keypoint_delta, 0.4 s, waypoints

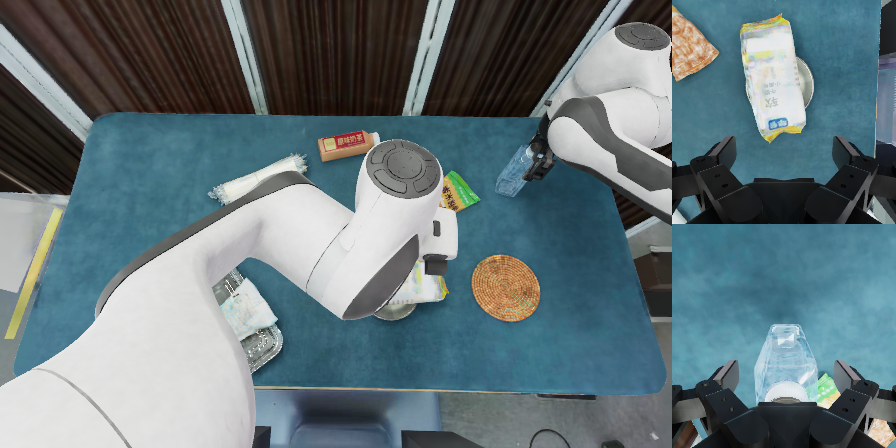R 425 716 438, 1 100 0, -35 0 -94, 85. L 73 626 173, 4 100 -1, -9 0 -100, 85. Camera 843, 0 93 37, 100 1 0

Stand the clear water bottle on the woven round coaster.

R499500500498499495501499503 L500500500500500496500500504
